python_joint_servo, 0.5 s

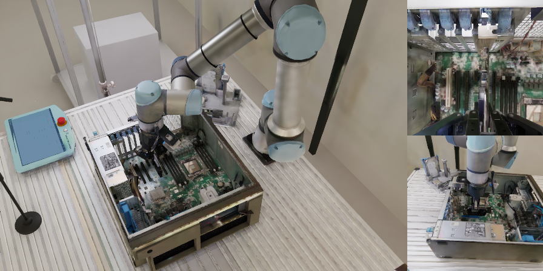R joints 62 -87 127 -133 -89 -117, 443 -89 91, 3 0 -100, -100 5 -3, 15. Camera 739 745 1147, -35 -59 -73, -86 51 0
arm.servo_j([1.080, -1.519, 2.222, -2.326, -1.547, -2.040])
arm.gripper.move(0.015)

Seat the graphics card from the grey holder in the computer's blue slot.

arm.servo_j([1.067, -1.510, 2.222, -2.332, -1.546, -2.053])
arm.gripper.move(0.000)
